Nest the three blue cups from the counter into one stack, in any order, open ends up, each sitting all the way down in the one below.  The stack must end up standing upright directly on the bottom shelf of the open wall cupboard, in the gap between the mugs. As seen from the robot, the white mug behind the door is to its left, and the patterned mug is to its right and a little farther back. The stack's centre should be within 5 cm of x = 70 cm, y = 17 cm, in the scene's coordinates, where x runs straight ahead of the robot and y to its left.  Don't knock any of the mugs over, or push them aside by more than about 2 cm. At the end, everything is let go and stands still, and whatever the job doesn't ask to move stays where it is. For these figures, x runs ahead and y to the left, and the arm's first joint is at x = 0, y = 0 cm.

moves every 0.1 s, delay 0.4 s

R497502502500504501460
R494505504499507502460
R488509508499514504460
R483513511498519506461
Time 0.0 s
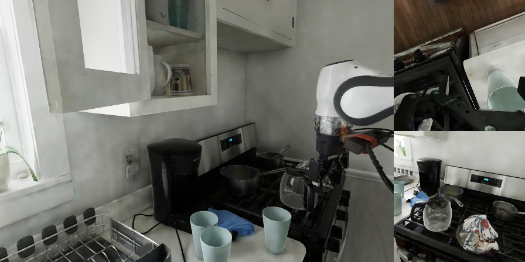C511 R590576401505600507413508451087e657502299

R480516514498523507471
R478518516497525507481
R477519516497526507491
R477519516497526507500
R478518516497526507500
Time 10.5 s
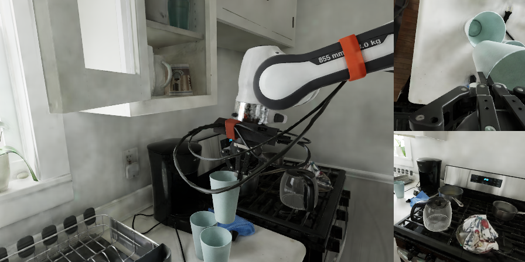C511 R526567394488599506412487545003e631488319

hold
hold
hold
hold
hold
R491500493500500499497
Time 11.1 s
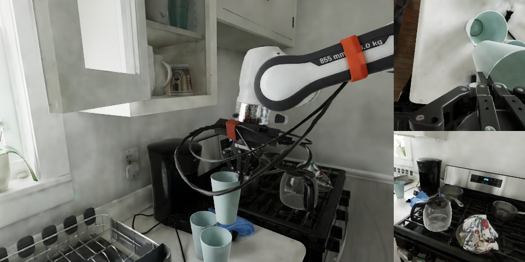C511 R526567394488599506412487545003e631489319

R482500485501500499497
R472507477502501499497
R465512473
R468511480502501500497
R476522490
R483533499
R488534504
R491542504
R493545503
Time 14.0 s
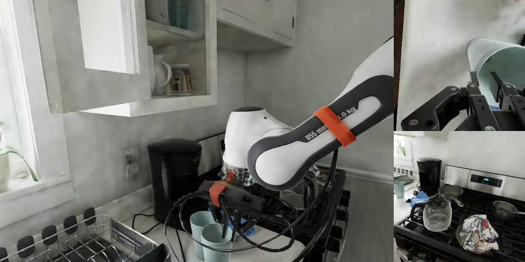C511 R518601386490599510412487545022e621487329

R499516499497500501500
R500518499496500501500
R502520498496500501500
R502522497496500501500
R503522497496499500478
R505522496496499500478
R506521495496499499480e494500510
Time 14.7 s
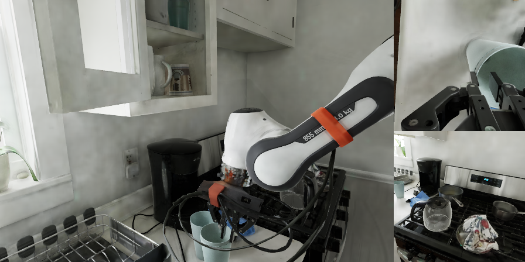C511 R516602387489599509412486546022e620487330

R506520495496499499491
R507519495496499499500e496500508
R507519495496499499500
R507519495496499499500
R507519495496499499497
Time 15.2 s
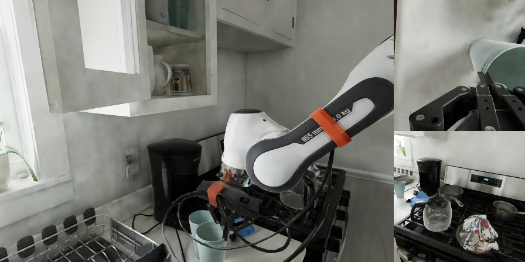C511 R515602388488599510412485546002e620487331

R507519495496499499497
R507519495496499499497
R507519495496499499497
R507507495496499499497
R507496495496499499497
R507475495496499499497
R507454495496499499497
R506433495497500499497
R505418494498501500497
R505416501498504501497
R506420510497507501497
R507442519497508501497
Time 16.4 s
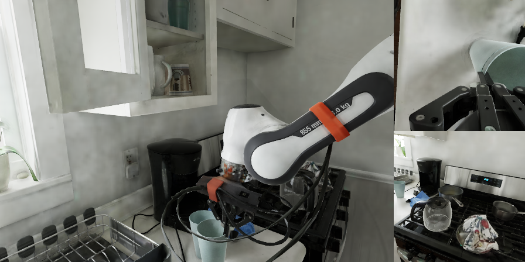C511 R516595388489599508413487547002e621487329

R507463523496508501497
R506481523496506500497
R505490519496504499497
R503492515496503499497
R502493509497502499497
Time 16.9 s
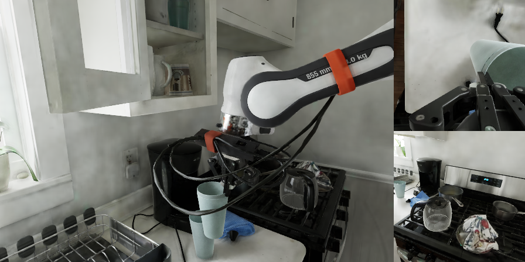C511 R517569395489599511417485554002e625488324

R503494507497502499497
R503495506498501499497
R504495506
R504495507498501499497
R503495508498501499497
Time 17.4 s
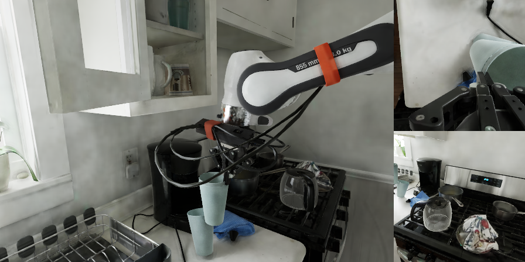C511 R518568402488599510420485558002e624487326

R503495508498502499497
R502495505
R502496502
R502496499
R503496498
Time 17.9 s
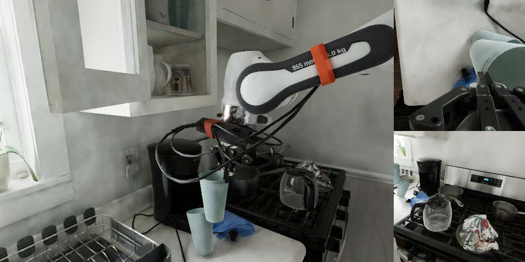C511 R518568405489599510421485560002e623487328

R503495498
R503495498
R502495498
R501497498
R500499497
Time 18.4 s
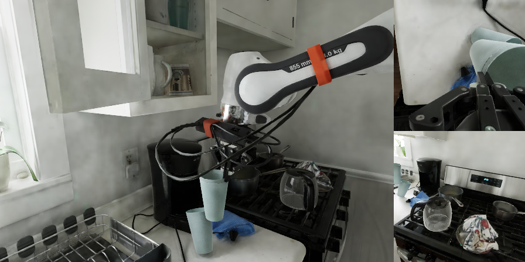C511 R518568406489599510422485560002e622487329

R500500497
R499501498
hold
hold
hold
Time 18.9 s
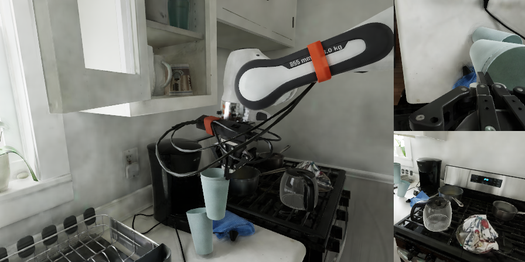C511 R519566406490599509422487561002e622487329

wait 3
R501500496
R502501493
R504502490
R506503487
R508504486
R510505484
R511505483
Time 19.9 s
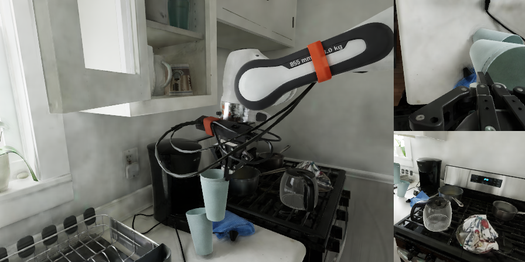C511 R518567404490599508421487560002e623487329

R512505482
R512506482
R512506482
R512507483
R511507483
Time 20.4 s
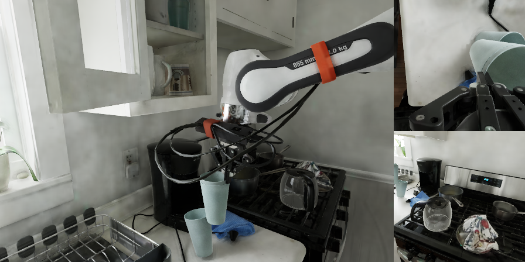C511 R519568401491599508420488559002e624487327

R511508484
R510508484
R510508485500502502497
R509508485500503502497
R508498487501503502497
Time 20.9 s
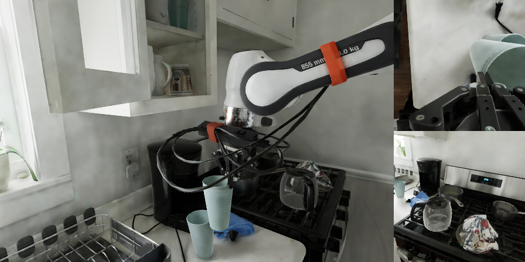C511 R521569396491599508420488559002e626487324

R507487490501503502497
R506477494501503502497
R506470497500503502497
R502473508500503502497
R498480519
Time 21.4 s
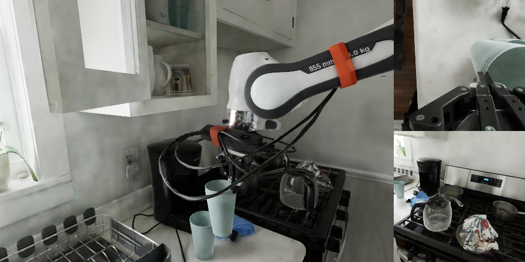C511 R522570393491599508420488558002e628488321

R496490528
R495497533
R496502527
R495502526
R495501523
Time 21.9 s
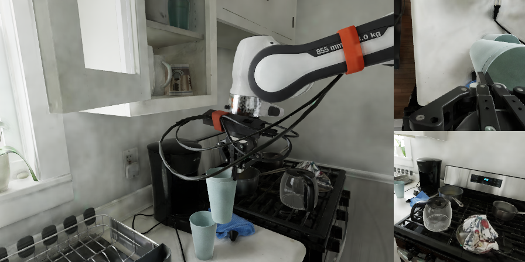C511 R522561396489599509421485560002e628488321

R495500521
R496499520
R497500515
R498500513
R498500513
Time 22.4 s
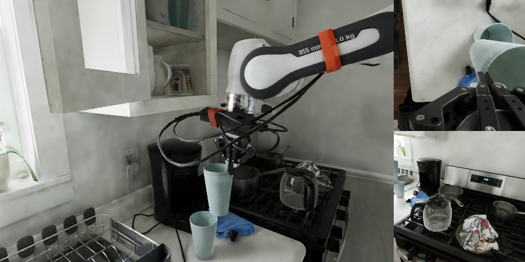C511 R521561404489599508422487561002e625487327

R498499513
R498499514
R498499514
R499500511
R499500509
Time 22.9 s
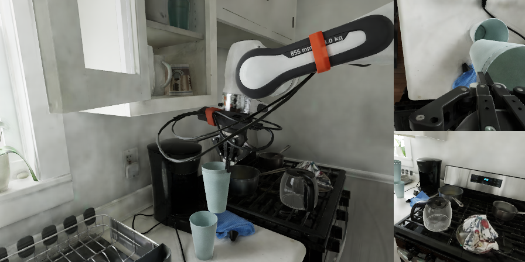C511 R520561408490599508422487561002e623487330

R500500506
R500500505
R501499505
R501499505
R501500504
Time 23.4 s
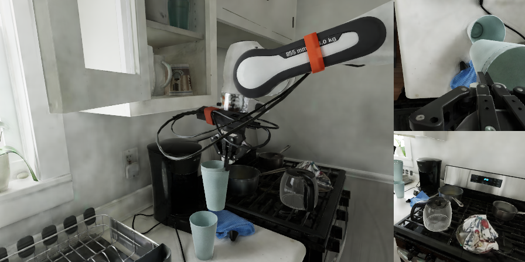C511 R519561410490599507422487561002e622487332

R500500502
hold
hold
hold
hold
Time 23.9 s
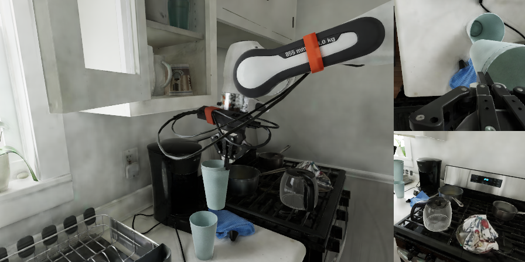C511 R520561412490599508422487561002e622487332

hold
hold
hold
hold
hold
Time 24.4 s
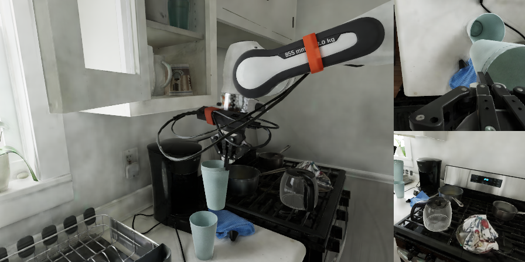C511 R519561412490599508421487560002e621487332

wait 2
R490501495
R480501491
R470510486
R463519484501501500497
R470518489
R481528494
R491536499
R497534501
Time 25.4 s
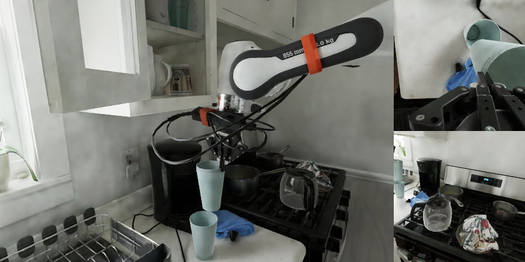C511 R513562408489599510420486559002e620487334

R501542499
R502545498
R502541496
R503538496
R503533496
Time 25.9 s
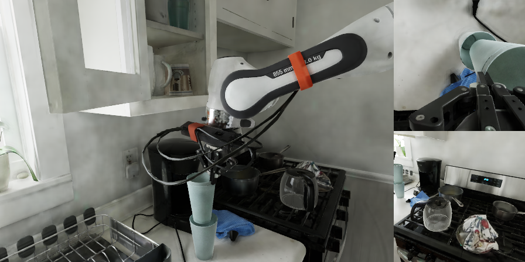C511 R508573408489599509420486558002e617487338

R503529497
R503524497
R502521497
R502518496
R502516496
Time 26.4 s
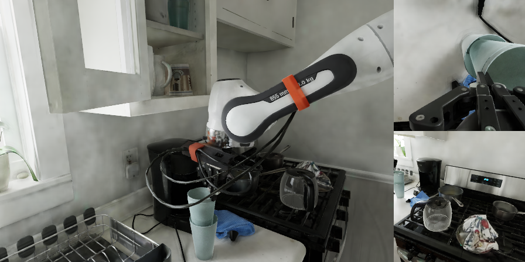C511 R509586408489599509420486558002e615487342

R502513496
R503512497
R503513497
R503514497
R503512497
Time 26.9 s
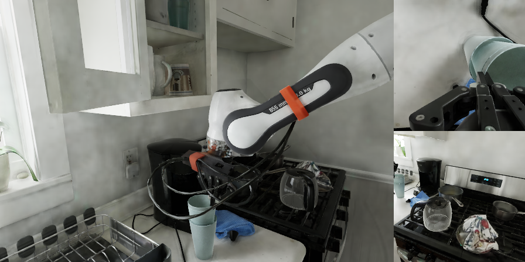C511 R509591408489599509420486558002e614488344

R502510497500502500523
R502507497500502500523
R502506497500503500522
R503506496500503499512
R504506496
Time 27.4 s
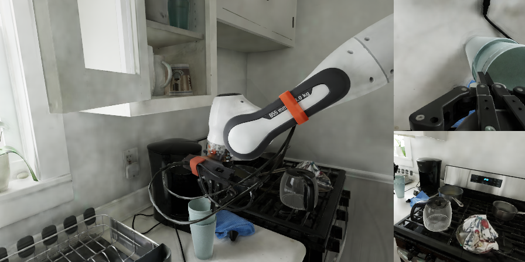C511 R509594408489599509420486558003e613488345

R503505496
R502504497
R501502498
hold
hold
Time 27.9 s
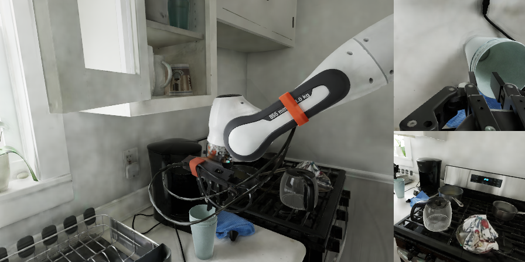C511 R509594408489599509421486560025e613488345

hold
hold
hold
hold
hold
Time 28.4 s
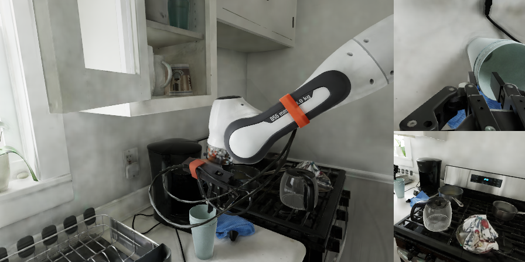C511 R509595407490599510422486560025e614488344

hold
R501493500499501502500
R502485499498502504500
R506480498495505509500
R509476496492508515500
R517481497491509518500
R525487499490510520500
R530494499490510521500
R531499499491510521500
R529503498491511521500
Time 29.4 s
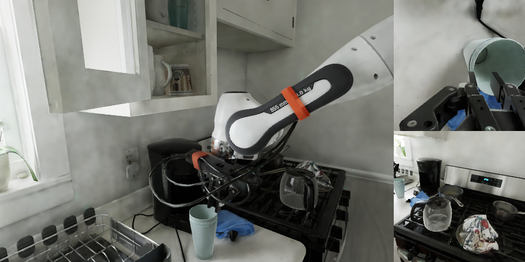C511 R510590408479598504429482568025e617487341

R527505498491511522500
R523509497491511522540
R520512498491511522540
R513516498491511522540
R507518498491511522540
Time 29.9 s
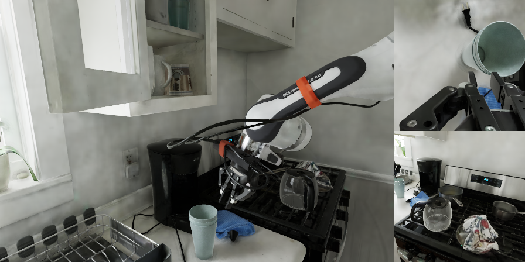C511 R519590410454589496447476581025e624486334

R501519499491511522540
R497521500491511521531
R492522502491511521521
R488522501490511522511
R485520502490511523500
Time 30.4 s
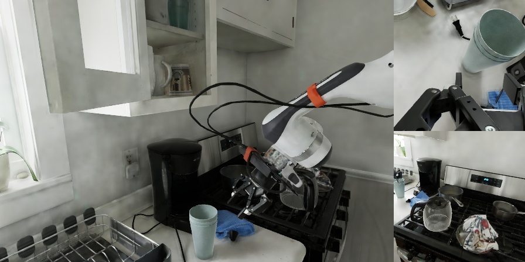C511 R525597410431572495468476592066e627486335

R484519504490511524500
R485518505491511523500
R486516507492511522500
R488511509495509518500
R490508510496508516500
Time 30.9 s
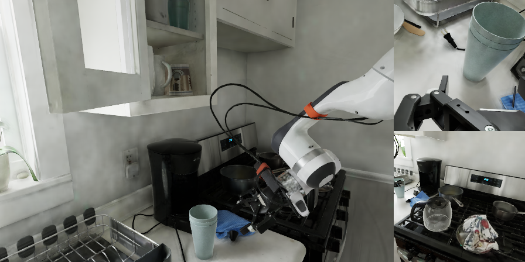C511 R523607409415553499489485598087e623487344

R491504511497508515500
R491502510498507514500
R492501510499507513500
R494499510500506510500
R495499510500506510500
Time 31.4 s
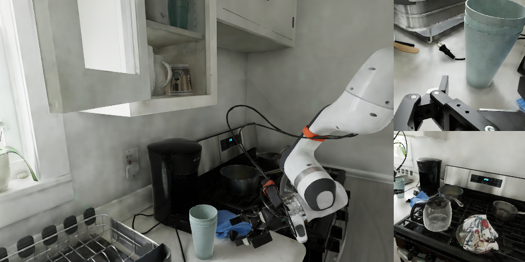C511 R520614408407536503502495600087e616489355

R495499510499507511500
R495497510500506510500
R497496510501505508500
R498494510502504506500
R498492511503504505500
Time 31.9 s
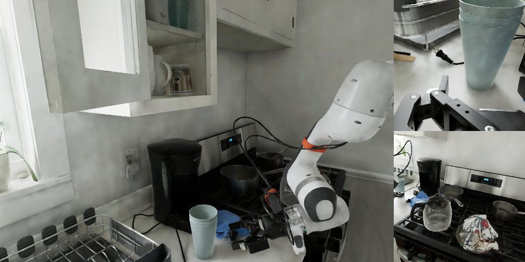C511 R518617408404528507507500600087e612491361

R497490511503503505500
R497490510503503505500
R498492508503503504500
R498496505502502502500
R499499501
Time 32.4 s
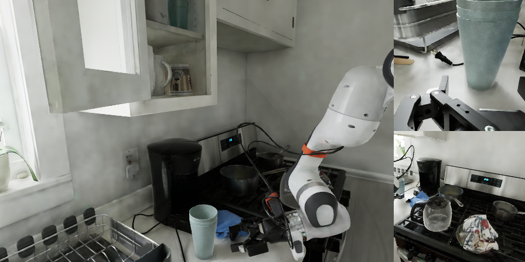C511 R518618409403524508509502600087e610492364

hold
R499500498
hold
hold
hold
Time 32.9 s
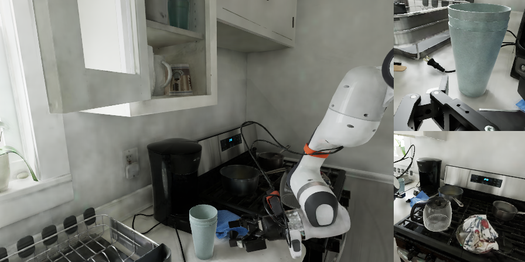C511 R518616411403521512512499599087e610492364

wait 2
R491502501
R481503503
R467505504
R455507507
R462509506
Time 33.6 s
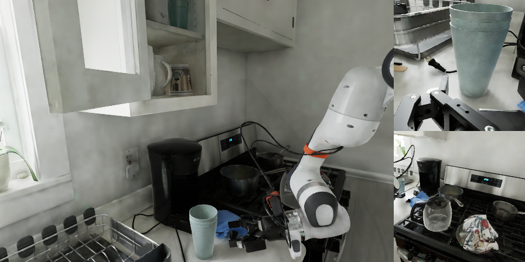C511 R518616411403521512512500599087e609493365

R460512507
R459513508
R462512508
R465512507
R473511505
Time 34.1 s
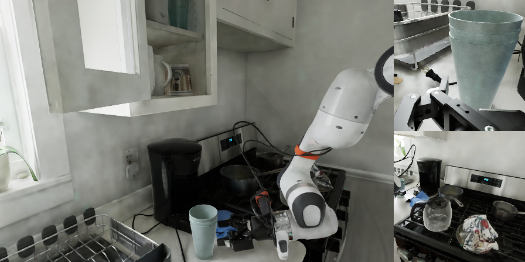C511 R507615412402519512512500599087e606495367

R481510505
R486508504
R489507504
R491506503500500497460
R492505502500500497460
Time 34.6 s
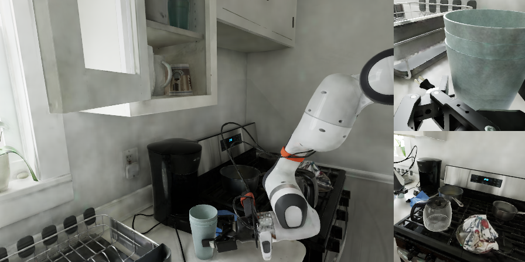C511 R497617413402519511512500599087e601498370

R493505501500499497460
R494505501500499497460
R494505501500499497460
R494505501500499497460
R495505501
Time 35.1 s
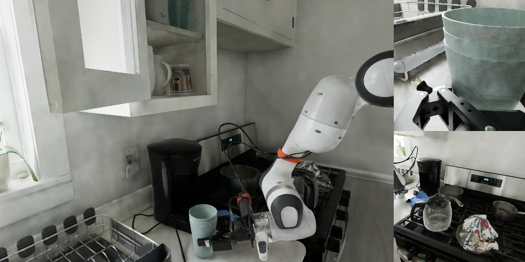C511 R495617414402519512512500599076e600499371

R497505500
R499505500
R501505500
R504494498
R507483496
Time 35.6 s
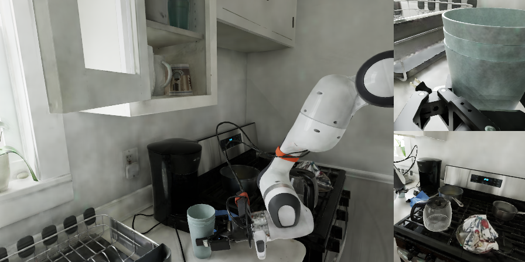C511 R493617414403520511511499599076e599499371

R512462493499501499490
R516442489499502500490
R520420487500503501490
R519430487500503502490
R522424486500504502490
R523422488500504503490
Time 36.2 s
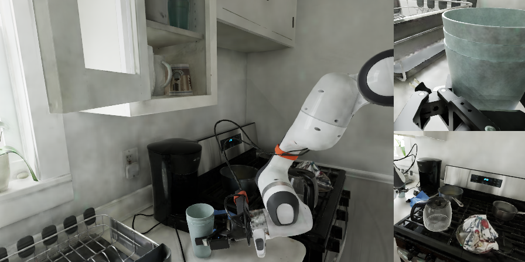C511 R494615415403523512512500599076e602496367

R523416491500505503490
R520433492500504503490
R519430494500504503490
R519429496500503502490
R517422500500504502490
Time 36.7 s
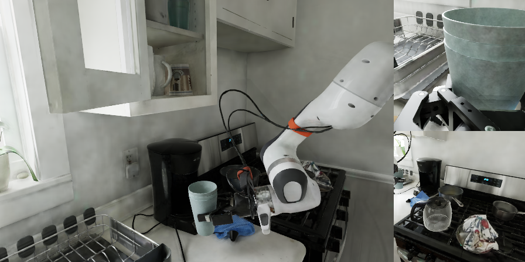C511 R497591414404523516516499599076e614489351

R516415503500504502490
R513411506500504502490
R512410507501504502490
R511412509501504502490
R510414509501504501490e529505480
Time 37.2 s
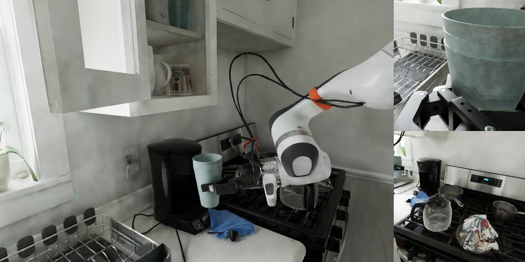C511 R501568416405523523523500597076e627486336

R509416510500504501490e526505486
R509417511500504502490
R509417513500504502490
R509418513500504502490
R508419513500504501490
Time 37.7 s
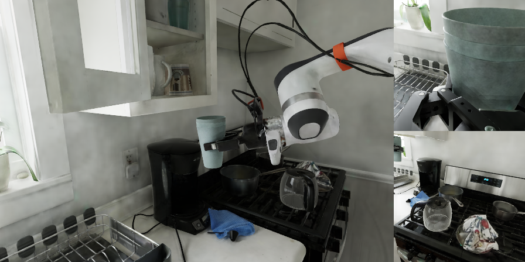C511 R504538421407523529529499596076e637487326

R508419513499504501490
R507423512499504501490
R507427512499504502490
R507441511499504501490
R506454508499503500490
